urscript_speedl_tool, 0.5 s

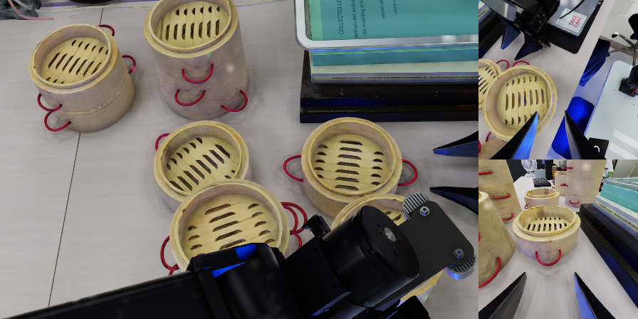R 202 692 376, -93 30 22, 24 1 97, 57. L 104 590 188, 56 77 29, 46 0 -89, 37. Camera 725, -8 86 51, 100 9 0

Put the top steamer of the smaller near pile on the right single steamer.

speedl(in_tool([0.001, -0.001, 0.000, 0.00, 0.00, 0.01]), a=5) # right
rq_move(94) # right
speedl(in_tool([-0.001, 0.000, 0.001, 0.00, 0.00, 0.00]), a=5) # left
rq_move(149) # left
